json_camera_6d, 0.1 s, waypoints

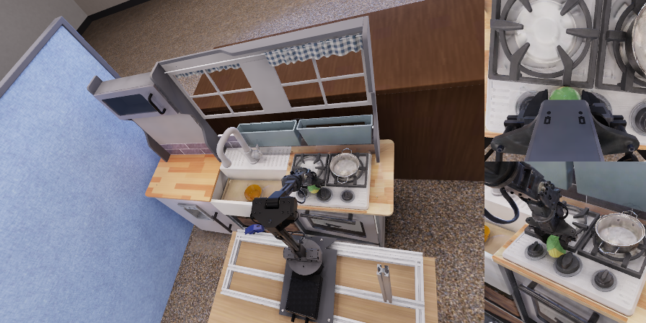R 250 81 1044, 45 20 87, 89 -8 -44, 39. Camera 966, -41 -52 -75
{"arm": {"position": [0.250, 0.081, 1.044], "rotation": [0.017, -0.976, 0.218, 0.894, -0.083, -0.440], "gripper": 0.039}}

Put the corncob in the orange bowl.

{"arm": {"position": [0.250, 0.081, 1.045], "rotation": [0.014, -0.975, 0.223, 0.891, -0.089, -0.446], "gripper": 0.034}}
